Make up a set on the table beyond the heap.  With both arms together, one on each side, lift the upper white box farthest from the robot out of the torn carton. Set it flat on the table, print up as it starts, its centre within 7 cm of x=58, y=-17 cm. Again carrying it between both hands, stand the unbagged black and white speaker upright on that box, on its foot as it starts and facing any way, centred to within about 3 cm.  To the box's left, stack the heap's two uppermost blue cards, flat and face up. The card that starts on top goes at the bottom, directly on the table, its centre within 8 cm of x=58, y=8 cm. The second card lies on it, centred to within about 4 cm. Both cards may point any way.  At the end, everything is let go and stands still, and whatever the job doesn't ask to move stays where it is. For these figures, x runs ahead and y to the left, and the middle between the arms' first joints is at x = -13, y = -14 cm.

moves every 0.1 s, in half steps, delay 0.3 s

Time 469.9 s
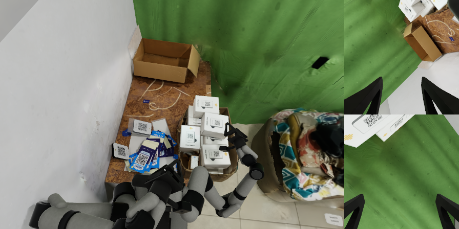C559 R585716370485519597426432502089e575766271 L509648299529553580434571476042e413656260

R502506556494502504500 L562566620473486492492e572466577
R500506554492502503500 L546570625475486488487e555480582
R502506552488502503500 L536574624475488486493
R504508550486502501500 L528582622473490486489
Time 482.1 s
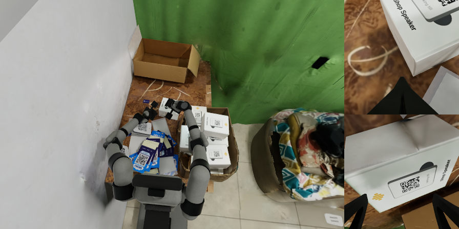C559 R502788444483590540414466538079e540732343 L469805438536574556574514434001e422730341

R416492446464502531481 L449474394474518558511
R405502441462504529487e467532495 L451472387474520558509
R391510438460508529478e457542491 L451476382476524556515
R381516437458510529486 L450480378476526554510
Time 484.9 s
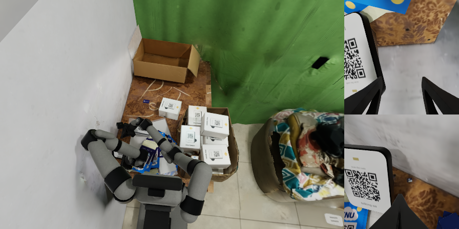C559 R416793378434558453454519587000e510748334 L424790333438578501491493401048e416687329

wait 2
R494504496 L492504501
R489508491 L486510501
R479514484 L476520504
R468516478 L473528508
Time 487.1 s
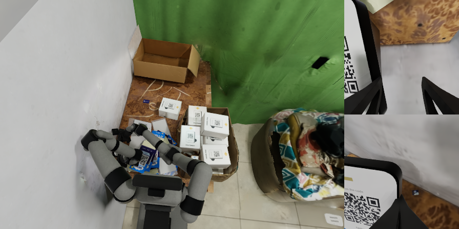C559 R408797370434559454455518588000e508748333 L414795338437578504490496401048e417685328

R500480478494492500500 L502474528510504501500e495484484
R498488478494492502500 L504486528510504499500e493496492
R500496478494492500500 L504492528508504499500
R500496480494492500500 L502492528508504499500
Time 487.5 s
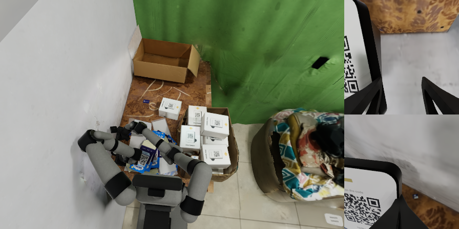C559 R407790370434559454455517588000e509748333 L414788338436577504490497401048e418678324

R500496480494492500500 L502492528508504499500
R500496480494494500500 L502492528508504501500
R502496480494494500500 L502492528508504501500
R500498480494492500500 L500492528510504501500
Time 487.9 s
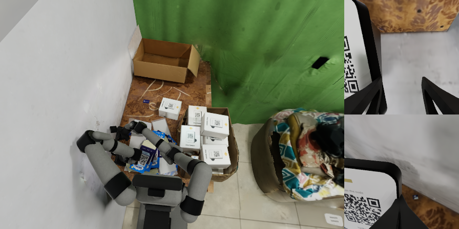C559 R407790370434559454455517588000e509748333 L414788338437577504490498400048e417678324

R498496480494492500500 L502492528510504501500
R500496480494492500500 L502492530508504499500
R500496480496494502500 L502492530508504499500
R501494482496494502500 L502492530510504501500
R498494480496494500500e502496502 L500492530510504501500
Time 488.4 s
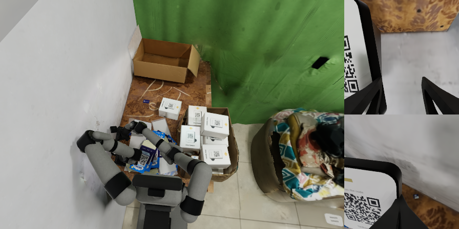C559 R408790369434559454455518587000e510748333 L414788338437577504490497400048e417678324

R496494480494494500500 L502492530510504501500
R496496480494492500500 L503490532510504499500
R496494480496492502500 L503490532510504499500
R494490480496494502500 L502490530508504499500
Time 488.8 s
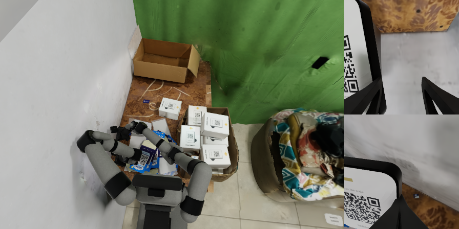C559 R408790370434559454455518588000e510748333 L414788338436577504490497401048e417678324

R494492480496494502500 L502490530508504501500
R496494480496494502500 L502492530510504501500
R496494480496494502500 L502492530510504501500
R496494480496494502500 L502492530510504501500
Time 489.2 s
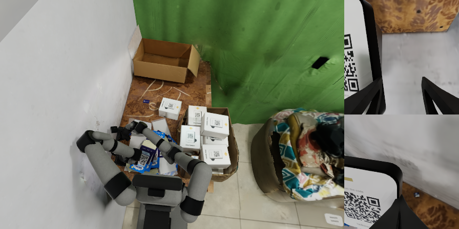C559 R408791370434560454455518588000e510747334 L414788338437577504491497400048e417678324

R496494480496494502500 L505492532510504499500
R494494480494494502500 L503492532510504499500
R503490484494494502500 L512482551514506501500
R509486487492496501500 L520472571520508500500
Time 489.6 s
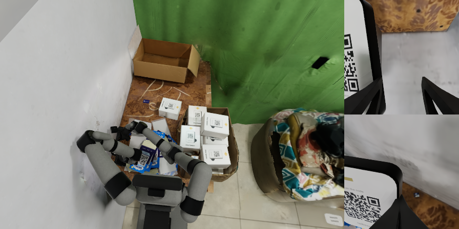C559 R409790370434559454455518588000e511747334 L414788338436577504491497400048e417678324

R527470506492500501500 L533458588524506500500
R540458521492504501500 L542448601526506500500
R551452532494506502500 L551444608528510500500
R555456534492506503500 L551442610526512502500
R561460539490510501500 L553440616526516502500
R566460545492514501500 L558440622528520500500
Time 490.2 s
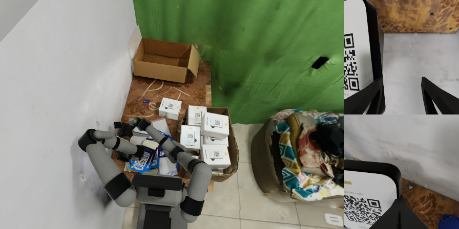C559 R416784379430559461463517591000e516747335 L421782347438577510490504401047e421675325

R568462549492516503500e547488512 L564444625528524498500
R570466549492516503500e545488511 L566444625526526498500
R570470551494518502500 L570446629528528498500
R566468549496520504500 L576448626528528496500
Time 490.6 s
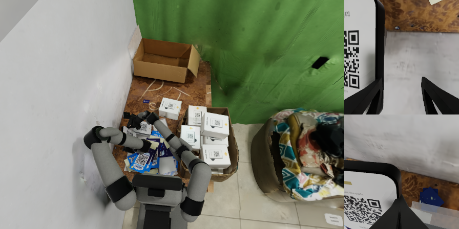C559 R430776393424559471478519596000e524746337 L430775362439576521482512402047e428671326

R566476549494522504500 L578452626526530496500
R566482549492522505500 L578452628524532496500
R564484551494522504500 L580454630524534496500
R560484549494522504500 L584456628524534494500e521506514
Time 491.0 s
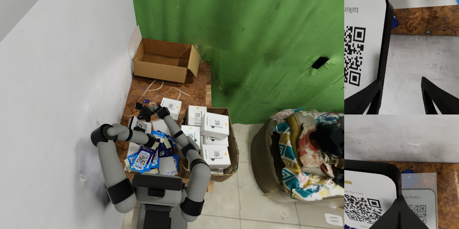C559 R447772410420559488499518598000e532745338 L441771379444575535469520407047e436669327

R558486550494522504500 L586458630522534494500e515512517
R556490550494522504500 L588462627519536492500
R552490550494524506500 L588462625517538493500
R548488550494524506500 L590460625517540493500
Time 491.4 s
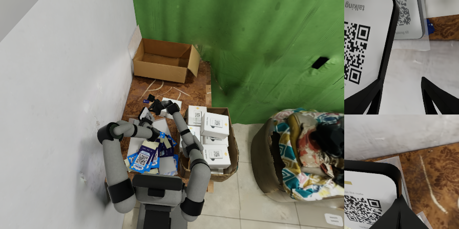C559 R465768426419558508522518596000e536743339 L453768397454574549454527416047e441670330

R540488549496524506500 L592464621517540493500
R532486546496524506500 L593466617515540491500
R521486542497524508500 L595474609513540491500
R517484543497524508500 L596474603513540491500e512540529
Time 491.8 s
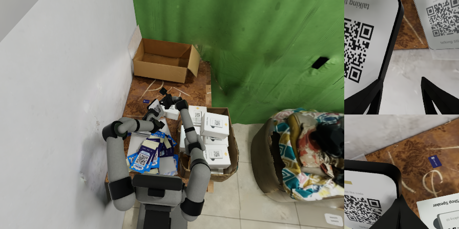C559 R484768441424559528546517587000e538740341 L464767417468573560438532429047e444674334

R505482538499520508500 L595480591509540491500e514542527
R497482532499518510500 L594486579507538489500
R490482529501516510500 L594490569507536489500
R488484529501516510500 L599496562505536490500
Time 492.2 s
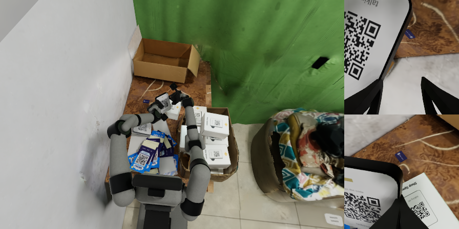C559 R500768453435559547567517572000e536737343 L474767435484572568425535445047e446682339

R473490520503508508500 L591504541503530490500
R457498511503500508500 L580514522501522492500
R444510500501494510500 L569524505501516492500
R439514495501490510500 L566528495501514492500
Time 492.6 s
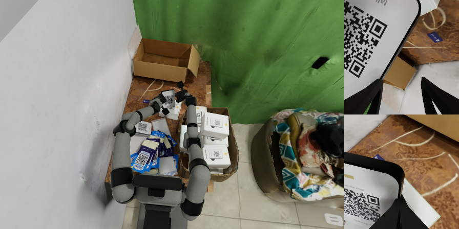C559 R510769460445559559580518558000e534733344 L481767449497571571418538458047e449690343

R437510495503488510500 L561522491501512492500
R437508493501488510500 L561518491502510494500
R447500492501490508500 L550510492502510496500
R459502491498492506500 L537510489500508496500
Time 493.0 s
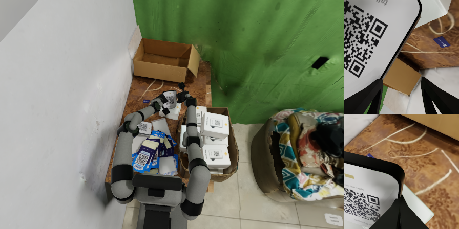C559 R512775461446559560581518556000e533731345 L482774450498571570417538460047e451695345

R478498496498494504500 L513510491498504498500
R498494500500498504500 L490514495498502502500
R506500498498500502500e500506498 L482514495498500502500
R514500499 L476514496498498502500
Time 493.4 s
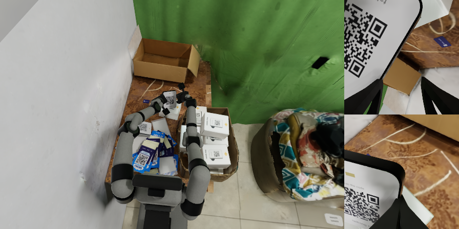C559 R512776461446559560581517556000e533731345 L482774451498570572417539460047e451696345

R510502499 L484510495
L492506497
R498498500e502510498 L500504498
R496494500e502510498 L502504498
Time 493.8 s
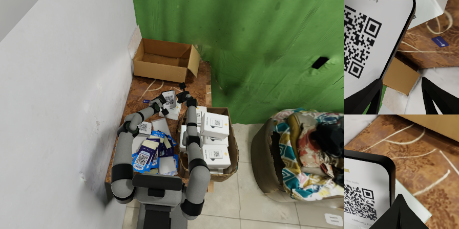C559 R513776461446559560582519555000e533730345 L479775451497570571417537459048e451696345

R490496499e504512496 L502504498
R494498498 L502504498
R506500500e506510498 L502504498
L502504498
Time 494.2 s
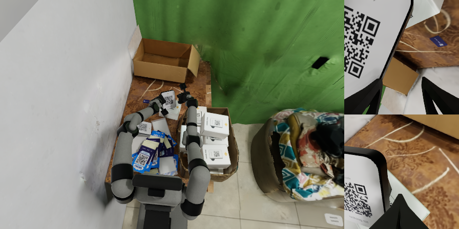C559 R512776461445559560581518556000e532730345 L479775451497570571417537459048e450696345

R502504498 L502504498
hold
hold
hold
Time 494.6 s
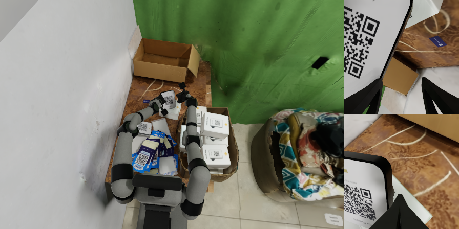C559 R512775462445558560581518556000e532730345 L479776451497570571417537459048e450696345

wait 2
R504498500 L496496496
R510494497 L493494492
R519486490500500494500e513532489 L489486483498496500500
R529482486497498492500 L476478478496492500500
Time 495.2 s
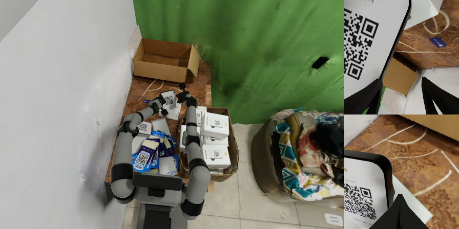C559 R512775461445558560581519556000e533731345 L479776450497571571417537459048e450695345

R527476462490492477500 L470486454482480497500
R522466444483484461500 L465496437467466495500
R516450426484476451500 L469506418455456493500
R522442418486472445500 L473508410453452492500
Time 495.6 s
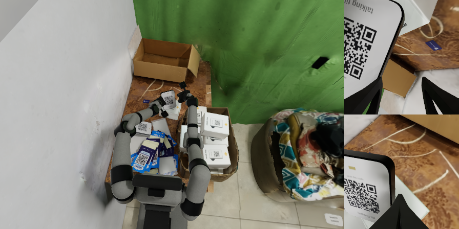C559 R515772457448565555580515558000e537734343 L478776443495575565419535453048e447691344

R533442411496468444500 L479508405451450492500
R539450407500466446500 L478512401451448492500
R542464398504462452500 L478512403453446494494
R542470394507458455500 L480516401453446494494
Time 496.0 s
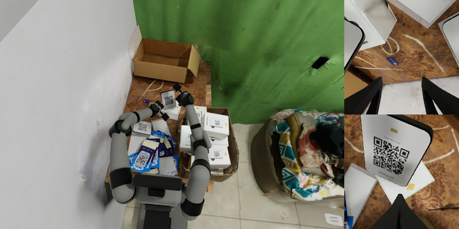C559 R514763439464585538566495575000e550732339 L472780424483593532441516421048e444686342

R529480389509452461500 L484516403451446494493
R517488386511448463500 L486518401451444494500
R491508384509446465500 L486522405454444496495
R475522388509446467500 L485520409456446497500
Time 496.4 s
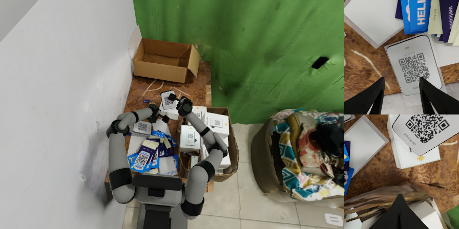C559 R518757417480592533535475590000e569725331 L469783404482598493474488404042e441686341

R454534399510446469500 L489518417460450499495
R443542412512448471500 L490518425464452499500e476528506
R434550421510448475500 L493516432466454499500e476530506
R428554425510446479500 L491518431464454499500
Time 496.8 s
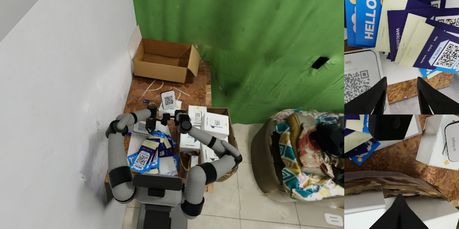C559 R511763392488595530491469595000e580719322 L466788385492590458509458409036e439689342

R428560429511446481500 L495520430464454501500
R422564424509442485500 L495518436466454503500
R426566424507438489500 L493518438466454503500
R432570427505438492500 L495518438466454501500
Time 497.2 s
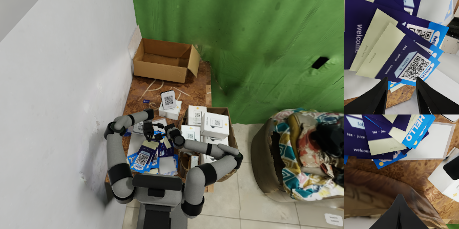C559 R499777374494595530453471583000e579717321 L465792370509578437534439429034e435695343

R440574428504440494500 L495518442466454503500
R440572428502438496500 L494518446466456505500
R456552447502454498500 L495514462476468502500
R469534468502470500500 L496510476484478501500
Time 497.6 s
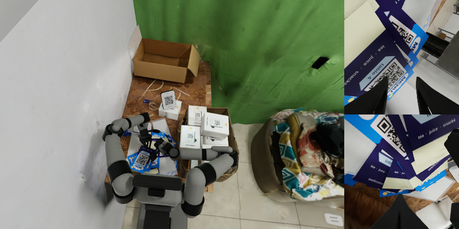C559 R485792357488596527420474555000e575720323 L464796357528561426553426459034e431701343

R481514489502484502500 L500502494494488500500
R490504503502494502500 L500500504500494500500
R494500504 L500498506
R494500504 L498498506
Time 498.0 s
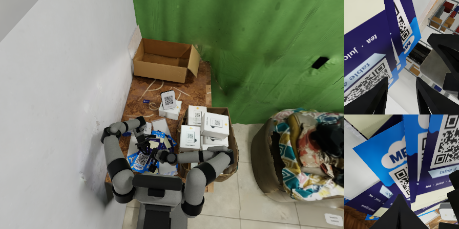C559 R479800348484596523409476535000e572722325 L463799350539551424559422478034e428706343

R494500504 L498498506
R496500504 L500498506
R496500504 L500498506
L498498504
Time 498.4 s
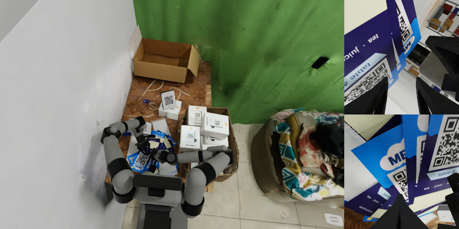C559 R479800348484596523409476534000e572722325 L463799350539552424559423478034e427706343

hold
hold
hold
hold
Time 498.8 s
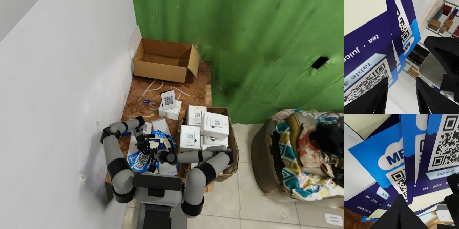C559 R479800349483596524409475534000e571723325 L463799350540552424559423478034e428707343

R502524502 L502516502498498500500
R504548504 L504532502
R506550498 L506538496
R500532494 L509532493
R500516494 L502520498
R507516489 L496514500
R509514489 L492508507
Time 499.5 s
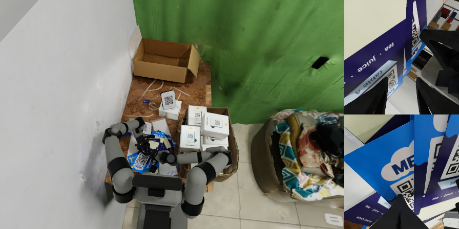C559 R479807350483595524409475534000e571726325 L463804351542551425560423481034e428710343

R508510493 L489506515
R508506497 L485504519
R508506497 L486504521
R508506497 L486504521
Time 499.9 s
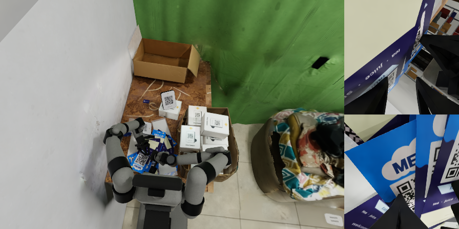C559 R479808349482595525409474532000e570727325 L462805353542551425560423480034e430712344

R508506497 L485504517
R506506498 L485506515
R506504498 L485506517
R500484502 L491494513
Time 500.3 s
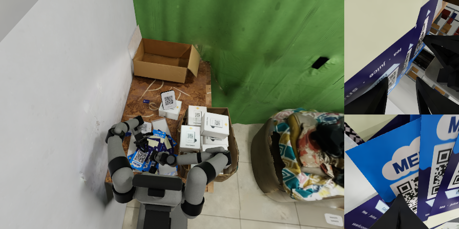C559 R479809349482595525409474533000e570727325 L459805358542552426560422480034e432712345

R496466506 L499482508
R508430505 L456476481
R517400507 L410472459
R525376508e544430470 L369500444
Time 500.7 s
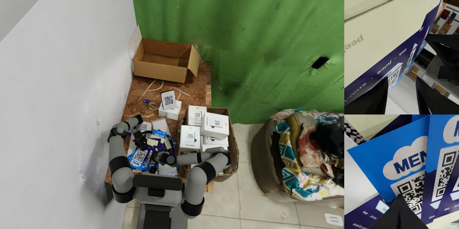C559 R479808348483596523409476533000e572724324 L457804361542552425560422480034e431711344

R531372506e545424462 L359526447
R526386502 L394538454
R524404502 L425542460
R512444503 L464526479
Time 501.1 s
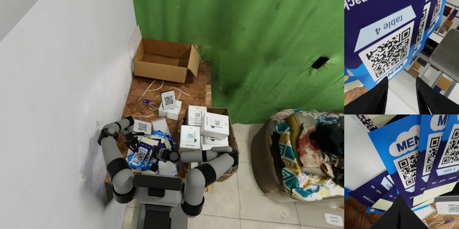C559 R483787348482596523409475534000e577714321 L437802353542552426560422479034e423708340

R502476500 L485510491
R498492498 L494504496
R498492498 L496502498
R498492500 L496502498
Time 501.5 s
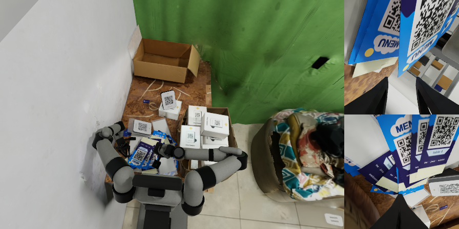C559 R486775349482595524409475534000e582706316 L428807348542551425559422481034e417710338

R496492498 L496502498
R498496498 L498502498
R498496500
R498496498
R498496498
hold
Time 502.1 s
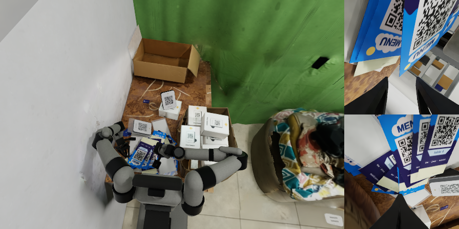C559 R486775349483596524409475534000e582706316 L428808348541551425560422480034e417710337

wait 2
L498506498498500494500
L498512496495502490500
L505512490493502487500
L517508485493502485500
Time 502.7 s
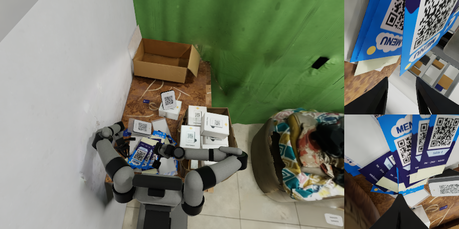C559 R486775348483596524409475533000e582706316 L427808348541551425559422479034e417710337

L523506480495502482500
L522506476495502484500
L526504470493500485500
L526502468493500483500
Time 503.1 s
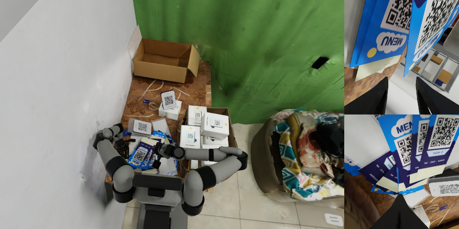C559 R486775348483596524409475533000e582706316 L428810345543545422552417480034e417713337

L522498474495498488500
L519498480498498494500
L515480491e502478500
L510462495e500464498
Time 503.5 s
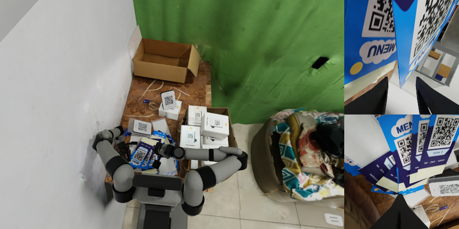C559 R486775348483596524409475533000e582706316 L432811340545539420544412482034e416713337

L506470506500498500473
L511486509502498498473
L506498500498498500485
L506498498
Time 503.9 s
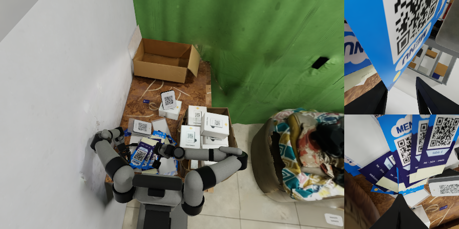C559 R486775348483596524409475533000e582706316 L433806339545539419543412482022e416710336

L506498500
L506498500
L506484500500498498490
L506468500
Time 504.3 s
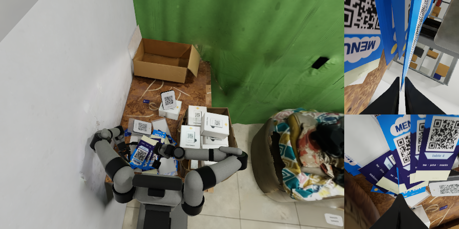C559 R486775348483596524409475533000e582706316 L433806339545539420543412482006e415709336

L508460499
L502460500
L504468498
L504474498
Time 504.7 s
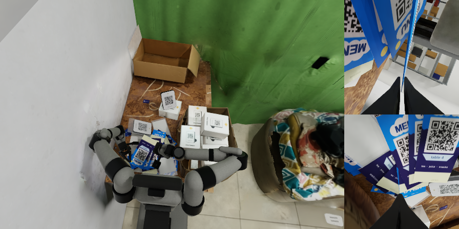C559 R486775348483596524409475533000e582706316 L435802339546538420542411482003e415706335

L502460506503498510500
L501446512507500517499
L498446522511500517499
L500452520509500515499
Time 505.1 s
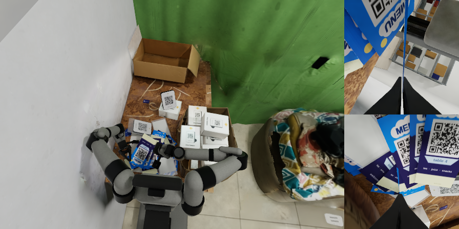C559 R486775348483596524409475533000e582706316 L436796338546538420544412483001e414700333

L497474508505500510499
L498492500
hold
hold
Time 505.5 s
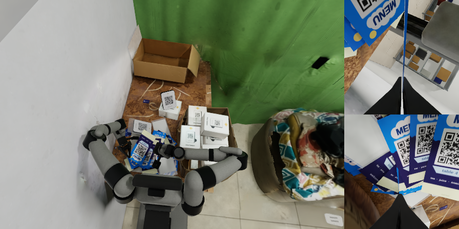C559 R486775348483596524409475533000e582706316 L436786341541548422553418478001e415692332

hold
hold
hold
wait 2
L500498526510500501499
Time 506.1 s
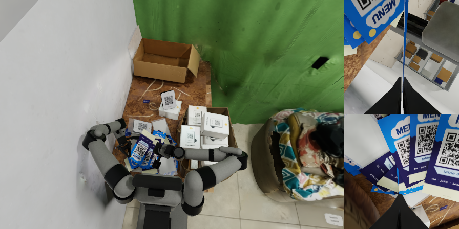C559 R486775348483596524409475533000e582706316 L436787341541548422553418477001e415691331

L502498554520498504499
L508496608541496507499
L512490652559494509499
L517490667563490507499
L519492663558488501499
L519504661558484497499
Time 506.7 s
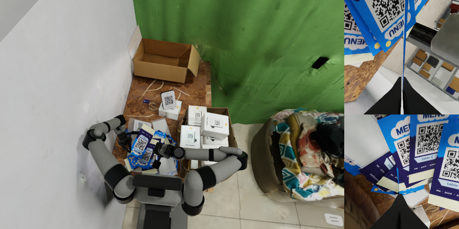C559 R486775348483596524409475533000e582706316 L436787359540568438558429460001e416690332

L521514659556480496499
L522524657554474494499
L526532654554472492499
L538544647553466486499
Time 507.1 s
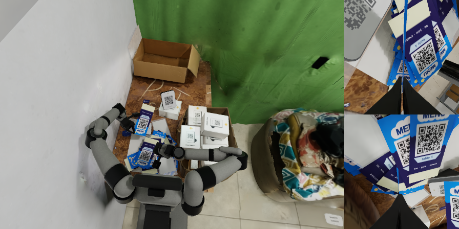C559 R486775348483596524409475533000e582706316 L440786393545586476564451441001e417692335

L545552643553460482499
L552556630548452478499
L556556620546446474499
L558550602538438467499e521606514
